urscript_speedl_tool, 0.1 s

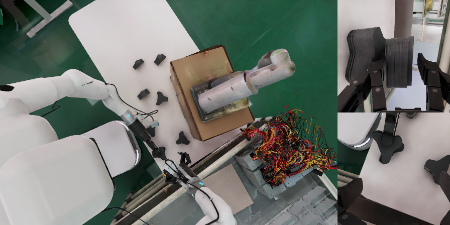R 23 1005 -165, -34 91 25, 59 0 81, 97. L -54 1142 -139, 60 34 -73, 22 -94 -26, 43. Camera 1220, 0 100 8, 100 0 0

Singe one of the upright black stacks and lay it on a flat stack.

speedl(in_tool([0.000, 0.000, 0.000, 0.00, 0.00, 0.00]), a=5) # right
rq_move(0) # right
speedl(in_tool([0.001, -0.006, -0.005, 0.04, 0.00, 0.02]), a=5) # left
rq_move(140) # left
